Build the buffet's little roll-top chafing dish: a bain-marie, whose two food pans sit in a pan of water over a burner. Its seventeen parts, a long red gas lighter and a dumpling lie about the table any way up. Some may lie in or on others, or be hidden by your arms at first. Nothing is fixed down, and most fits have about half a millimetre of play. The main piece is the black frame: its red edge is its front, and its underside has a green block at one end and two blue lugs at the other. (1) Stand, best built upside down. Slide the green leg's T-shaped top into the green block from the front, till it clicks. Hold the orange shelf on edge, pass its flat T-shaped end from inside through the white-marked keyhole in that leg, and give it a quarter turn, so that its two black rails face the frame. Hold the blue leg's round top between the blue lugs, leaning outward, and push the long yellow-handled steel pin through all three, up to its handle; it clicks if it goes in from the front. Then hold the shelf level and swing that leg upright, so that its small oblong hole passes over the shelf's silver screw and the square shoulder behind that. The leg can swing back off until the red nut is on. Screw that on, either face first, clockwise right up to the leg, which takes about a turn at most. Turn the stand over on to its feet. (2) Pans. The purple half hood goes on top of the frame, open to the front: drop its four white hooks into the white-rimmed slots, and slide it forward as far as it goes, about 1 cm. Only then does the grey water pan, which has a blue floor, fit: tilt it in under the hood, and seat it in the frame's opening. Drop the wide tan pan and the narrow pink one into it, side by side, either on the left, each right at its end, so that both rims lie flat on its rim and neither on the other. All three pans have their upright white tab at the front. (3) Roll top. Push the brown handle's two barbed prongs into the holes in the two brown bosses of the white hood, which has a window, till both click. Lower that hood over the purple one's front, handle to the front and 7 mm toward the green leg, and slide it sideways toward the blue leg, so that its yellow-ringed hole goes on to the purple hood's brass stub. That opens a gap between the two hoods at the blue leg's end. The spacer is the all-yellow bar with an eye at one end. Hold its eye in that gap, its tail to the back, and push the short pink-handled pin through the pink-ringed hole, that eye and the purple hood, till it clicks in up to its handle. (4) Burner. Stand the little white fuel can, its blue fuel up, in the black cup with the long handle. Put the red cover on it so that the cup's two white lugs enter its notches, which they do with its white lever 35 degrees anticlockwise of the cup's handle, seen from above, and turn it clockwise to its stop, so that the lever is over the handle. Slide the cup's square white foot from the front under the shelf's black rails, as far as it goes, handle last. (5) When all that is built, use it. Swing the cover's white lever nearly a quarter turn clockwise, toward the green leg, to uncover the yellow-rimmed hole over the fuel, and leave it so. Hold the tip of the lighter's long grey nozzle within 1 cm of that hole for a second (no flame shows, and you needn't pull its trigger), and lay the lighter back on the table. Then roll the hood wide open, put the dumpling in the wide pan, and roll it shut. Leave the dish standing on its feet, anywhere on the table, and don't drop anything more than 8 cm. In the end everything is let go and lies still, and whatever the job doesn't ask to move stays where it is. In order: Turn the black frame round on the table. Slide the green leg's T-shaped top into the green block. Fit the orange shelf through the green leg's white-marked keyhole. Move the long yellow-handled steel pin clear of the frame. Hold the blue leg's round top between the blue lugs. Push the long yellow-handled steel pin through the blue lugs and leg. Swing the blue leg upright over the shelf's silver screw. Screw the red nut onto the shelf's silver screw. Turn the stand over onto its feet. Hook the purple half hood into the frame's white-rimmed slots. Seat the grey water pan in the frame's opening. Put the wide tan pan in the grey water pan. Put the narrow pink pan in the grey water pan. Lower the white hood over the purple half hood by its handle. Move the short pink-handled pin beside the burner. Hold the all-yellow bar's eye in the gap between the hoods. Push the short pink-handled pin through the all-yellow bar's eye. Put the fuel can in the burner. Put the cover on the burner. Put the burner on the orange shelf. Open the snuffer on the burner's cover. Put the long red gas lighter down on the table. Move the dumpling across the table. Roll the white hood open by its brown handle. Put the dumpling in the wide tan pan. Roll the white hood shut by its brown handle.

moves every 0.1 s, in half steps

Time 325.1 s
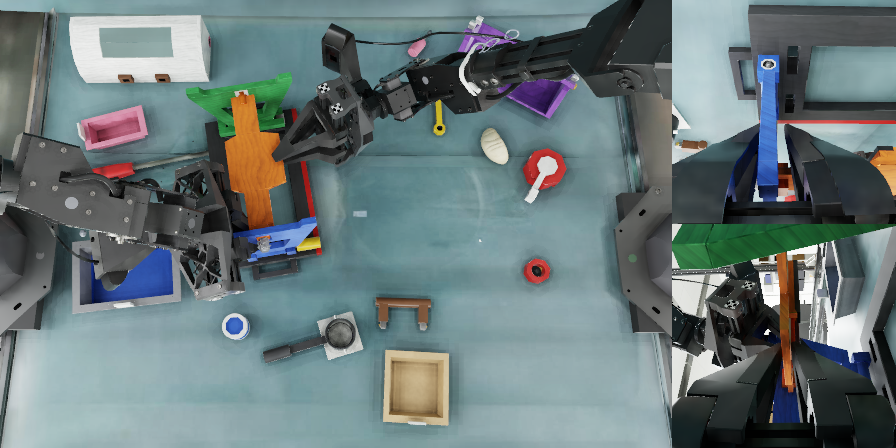C576 R477671313410499456501600495005 L472679289540591508483499598013

R497498493 L502498501
R499496492 L500498503
R499498492500498500496 L500498503498498499500
R500498493 L503498502
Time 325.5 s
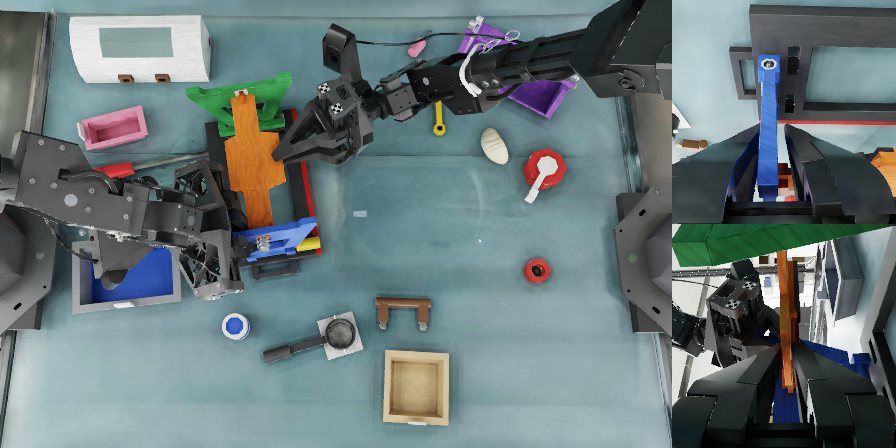C576 R477671313410499456501600495005 L472679289540591507482500598013

R500500493 L503498502
R500500493
R500500493
R500500493
R500500493
R500498493
R500500493
R500500493
R500500493
R501500496
R500500493
R501500496
R501500496
R499498494
R501498496
R499498494
R499498494
R499498494
R501500496
R499500494 L500498500504500501500
R499500494 L501498498509500501500
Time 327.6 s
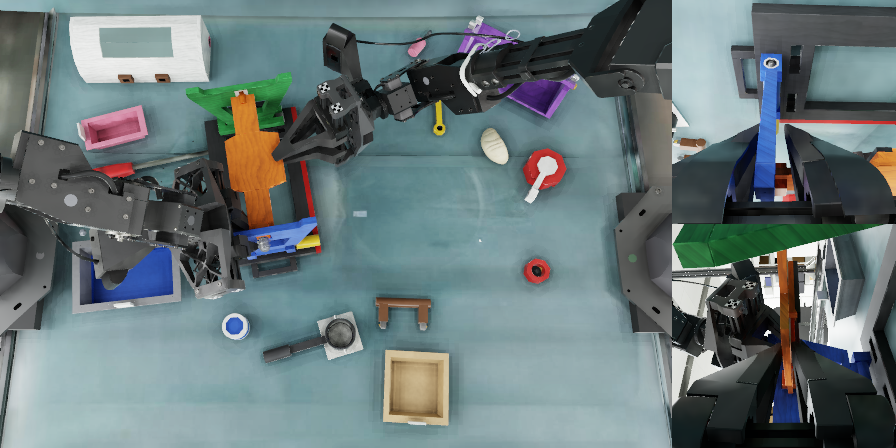C576 R477671313410499457501600495005 L472678289541591508481499598013

R499498492499500502496 L501500498502502501500
R498498489500502500496 L501500498493502500500
R495498487500504500496 L501500498491502499500
R495498487
